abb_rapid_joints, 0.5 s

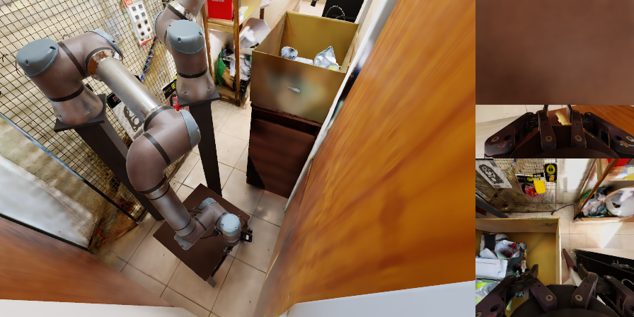R joints 14 -46 57 -97 -84 57, 340 -916 334, 7 8 -99, 74 -68 0, 88. L joints -60 15 57 -163 -90 -7, -493 -218 -373, -3 -2 -100, 61 -80 0, 44. Camera -752 -154 746, 55 -18 -81, -30 -95 0
T_ROB_R: MoveAbsJ [14.3,-46.2,57.0,-97.2,-84.3,57.3], vmax, fine, tool0;
T_ROB_R: g_MoveTo 87.6;
T_ROB_L: MoveAbsJ [-60.3,14.8,56.6,-162.9,-89.8,-7.0], vmax, fine, tool0;
T_ROB_L: g_MoveTo 44.0;

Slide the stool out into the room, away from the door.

T_ROB_L: MoveAbsJ [-61.6,13.0,65.2,-169.6,-89.8,-8.3], vmax, fine, tool0;
T_ROB_L: g_MoveTo 43.4;
